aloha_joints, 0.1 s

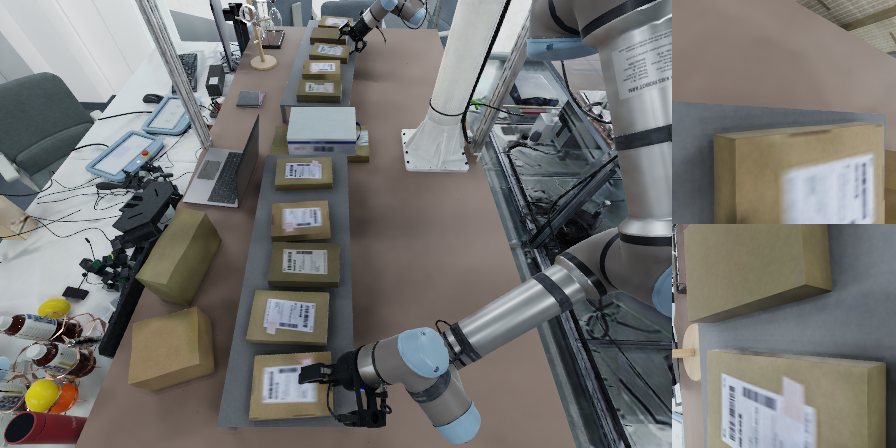R joints 27 -122 115 -34 66 170, 398 -601 150, 67 -11 -73, -72 12 -68, 87. L joints -82 -73 -67 -181 -115 -132, 427 941 149, 63 5 -77, 77 7 63, 88. Camera 376 1055 918, 2 -58 -81, -100 -3 0
[-1.434, -1.273, -1.172, -3.155, -1.999, -2.301, 1.00, 0.470, -2.136, 2.007, -0.598, 1.145, 2.963, 1.00]

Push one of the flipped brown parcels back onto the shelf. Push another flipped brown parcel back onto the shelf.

[-1.441, -1.274, -1.174, -3.151, -2.004, -2.299, 1.00, 0.475, -2.138, 2.013, -0.599, 1.150, 2.962, 1.00]
